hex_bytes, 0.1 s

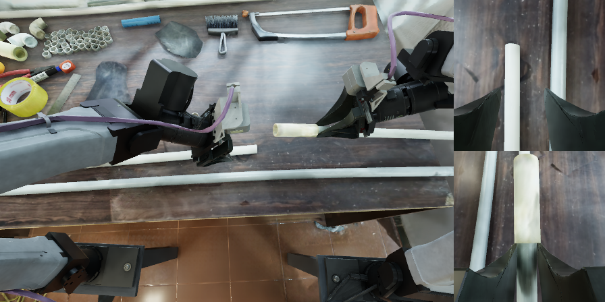R 188 449 226, -91 42 -6, -6 1 100, 21. L -11 468 192, 79 61 5, 7 -1 -100, 47. Camera 540, -3 93 37, 100 3 0

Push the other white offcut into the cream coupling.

800800800800800800FFF7E67B485080A81180D72D
